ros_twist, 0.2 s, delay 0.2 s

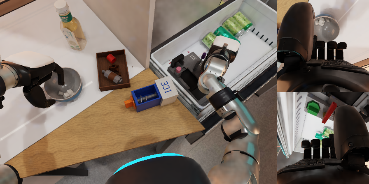R 410 -350 7, 47 14 -87, 67 -70 25, 43, tips -65 71 188, -70 131 193, -56 85 122, -74 95 117, -93 101 109. L 354 192 131, -13 -25 -96, -86 50 -2, 46, tips -25 -63 198, -26 -130 205, -29 -83 134, -49 -88 131, -70 -93 128. Camera 72 19 630, 40 -10 -91, -25 -97 0

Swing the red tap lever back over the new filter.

right_twist: {linear: {x: -0.002, y: -0.002, z: -0.003}, angular: {x: 0.02, y: -0.01, z: 0.00}}
right_gripper: {position: 0.052}
right_thumb: {thumb_x: 0.000, thumb_y: 0.000, thumb_z: 0.000}
right_index: {index_x: 0.000, index_y: 0.000, index_z: 0.000}
right_middle: {middle_x: 0.000, middle_y: 0.000, middle_z: 0.000}
right_ring: {ring_x: 0.000, ring_y: 0.000, ring_z: 0.000}
right_little: {little_x: 0.000, little_y: 0.000, little_z: 0.000}
left_twist: {linear: {x: 0.004, y: 0.001, z: -0.002}, angular: {x: 0.01, y: 0.01, z: 0.00}}
left_gripper: {position: 0.053}
left_thumb: {thumb_x: 0.000, thumb_y: 0.005, thumb_z: 0.001}
left_index: {index_x: 0.000, index_y: 0.000, index_z: 0.000}
left_middle: {middle_x: 0.000, middle_y: 0.000, middle_z: 0.000}
left_ring: {ring_x: 0.000, ring_y: 0.000, ring_z: 0.000}
left_little: {little_x: 0.000, little_y: 0.000, little_z: 0.000}
